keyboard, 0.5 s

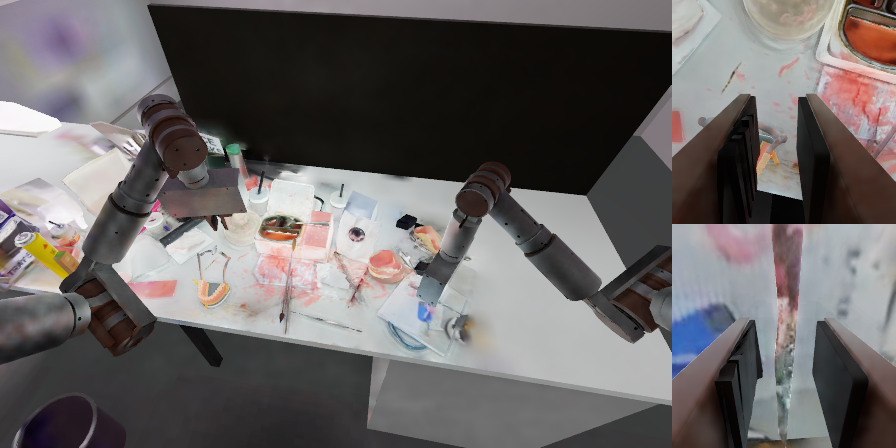R 224 636 382, -1 100 0, 60 0 80, 23. L -245 498 470, -2 98 21, 99 0 10, 16. Base. Head 0 47. Camera 666, 0 73 68, 100 0 0

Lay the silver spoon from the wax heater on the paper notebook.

R> a13 r59 w2 x1 L> x1 B 0 0 -0.1
